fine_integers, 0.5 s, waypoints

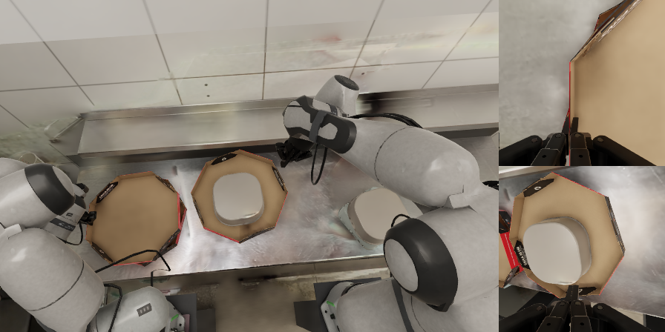R 444 -140 314, -16 37 -91, -6 -93 -37, 1. L 370 606 67, 0 -4 -100, 5 -100 4, 3. Camera 28 1 1213, 42 -3 -91, -8 -100 -1
44373,-13987,31423,-27505,433,2395,56,37006,60643,6683,31007,768,22,347

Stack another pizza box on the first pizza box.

44424,-13960,31399,-27465,410,2452,6,36990,60465,6602,30990,767,28,2950
